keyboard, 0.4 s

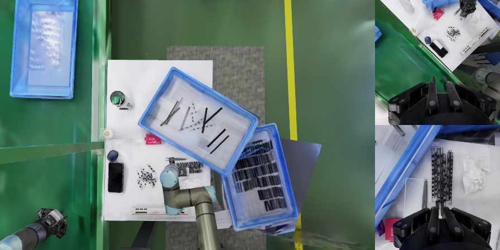R -78 1282 -183, 0 100 0, 6 0 -100, 7. L -514 974 -336, -1 100 0, 69 0 -72, 23. Camera 1323, 0 100 4, 100 0 0

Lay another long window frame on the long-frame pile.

R> f2 L> x1
